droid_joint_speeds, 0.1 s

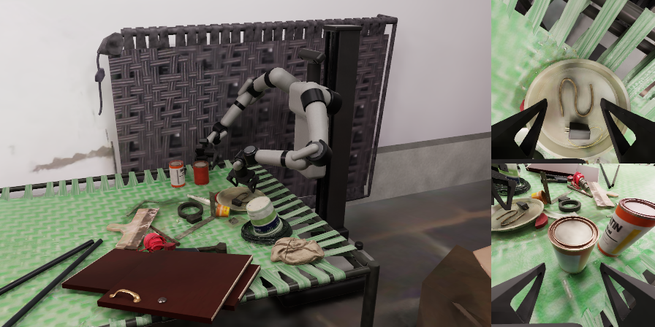R joints -33 72 -64 -81 45 -27 -42, 411 -286 88, 39 74 -55, 89 -46 0, 89. L joints -23 45 -53 -119 -29 -4 -80, 298 0 76, -29 -30 -91, -58 81 -9, 87. Camera 917 1699 848, -32 -88 -34, -94 34 0

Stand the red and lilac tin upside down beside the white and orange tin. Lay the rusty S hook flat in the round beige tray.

[-0.29, 0.53, -0.17, -0.45, 0.24, 0.04, -0.16, 0.00, -0.37, 0.16, 0.06, -0.17, 0.43, 0.06, -0.10, 0.02]
